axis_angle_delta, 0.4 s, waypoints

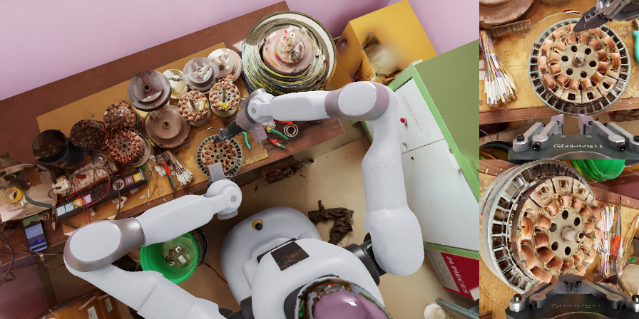R 513 29 497, 6 65 -76, -2 76 65, 0. L 374 71 542, 30 -4 -95, -19 -98 -2, 20. Camera 231 59 1735, 14 -7 -99, -44 -90 0

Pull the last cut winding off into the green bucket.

right position: -0.2 -0.4 -0.6; rotation: -0.99 0.11 -0.03 0.8
left position: 3.6 -5.5 -0.2; rotation: -0.29 -0.89 0.34 4.0; gripper: 1.9
